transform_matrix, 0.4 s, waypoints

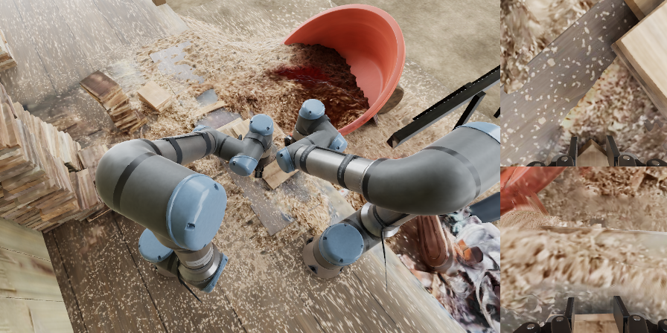R 387 -186 22, -2 2 -100, -77 -63 0, 41. L 321 -38 24, -1 -3 -100, 99 -10 -1, 32. Camera -181 16 984, 48 -2 -88, 1 -100 2
right matrix: 0.633 -0.774 -0.017 0.387 -0.773 -0.634 0.024 -0.186 -0.029 -0.002 -1.000 0.022; gripper: 0.041
left matrix: 0.105 0.994 -0.010 0.321 0.994 -0.105 -0.031 -0.038 -0.032 -0.006 -0.999 0.024; gripper: 0.032

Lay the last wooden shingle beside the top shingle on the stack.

right matrix: 0.634 -0.773 -0.019 0.387 -0.772 -0.635 0.027 -0.185 -0.033 -0.003 -0.999 0.071
left matrix: 0.105 0.994 -0.002 0.322 0.994 -0.105 -0.035 -0.040 -0.035 0.001 -0.999 0.075; gripper: 0.000
